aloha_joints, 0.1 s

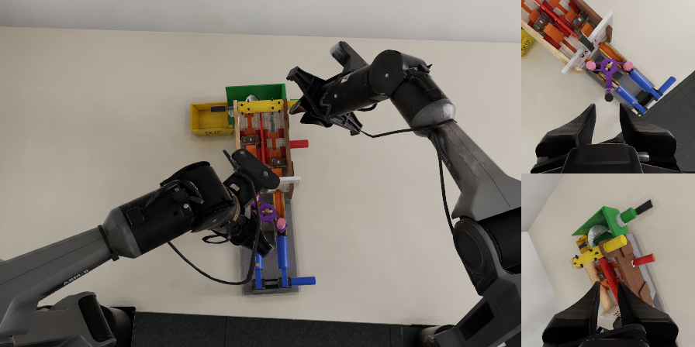R joints 21 106 -89 33 56 30, 387 -38 192, 19 54 -82, -34 -75 -57, 21. L joints -58 82 -66 4 67 -15, 175 62 193, 16 -12 -98, -66 -75 -1, 30. Camera -3 12 840, 38 3 -93, 5 -100 -1
[-1.019, 1.431, -1.144, 0.063, 1.177, -0.263, 0.32, 0.370, 1.849, -1.561, 0.583, 0.980, 0.520, 0.22]

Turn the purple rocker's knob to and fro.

[-1.023, 1.444, -1.134, 0.065, 1.160, -0.251, 0.33, 0.370, 1.849, -1.561, 0.583, 0.980, 0.520, 0.22]
